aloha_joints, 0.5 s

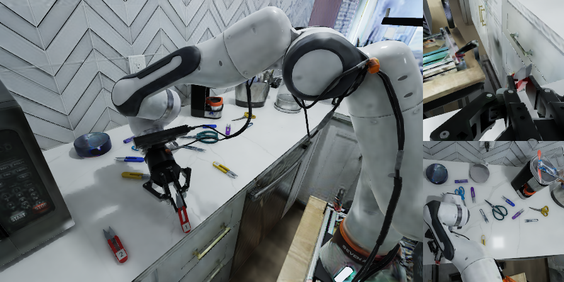R joints 16 31 -2 -94 36 70 33, 399 270 67, -84 34 -41, 40 91 -6, 20. Camera 152 512 478, 48 -70 -53, -81 -59 5
[0.284, 0.534, -0.042, -1.634, 0.620, 1.219, 0.574, 0.22]

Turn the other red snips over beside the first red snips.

[0.222, 0.771, -0.034, -1.321, 0.604, 1.134, 0.527, 0.00]
